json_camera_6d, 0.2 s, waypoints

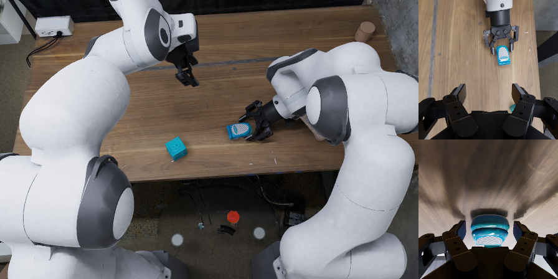R 131 -38 1180, -70 44 56, 24 88 -40, 68. L -44 -195 947, 41 35 84, 7 91 -41, 67. Camera 1085, -2 -40 -91
{"right": {"position": [0.131, -0.038, 1.180], "rotation": [0.668, 0.148, 0.729, 0.241, 0.884, -0.400], "gripper": 0.068}, "left": {"position": [-0.044, -0.195, 0.947], "rotation": [0.910, -0.224, -0.350, 0.068, 0.911, -0.407], "gripper": 0.067}}

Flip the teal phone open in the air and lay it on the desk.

{"right": {"position": [0.131, -0.039, 1.177], "rotation": [0.662, 0.151, 0.734, 0.241, 0.885, -0.399], "gripper": 0.058}, "left": {"position": [-0.044, -0.196, 0.947], "rotation": [0.910, -0.224, -0.350, 0.068, 0.911, -0.407], "gripper": 0.067}}
